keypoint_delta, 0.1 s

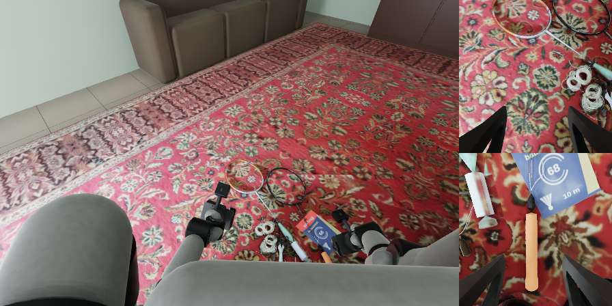R 395 852 335, -5 97 24, 96 -1 27, 54. L -33 736 420, 27 71 65, 93 -1 -37, 58. Base. Camera 1019, -1 72 69, 100 2 0

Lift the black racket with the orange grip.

R498510511507501492499501489 L506513500498500500506500497 B500500500
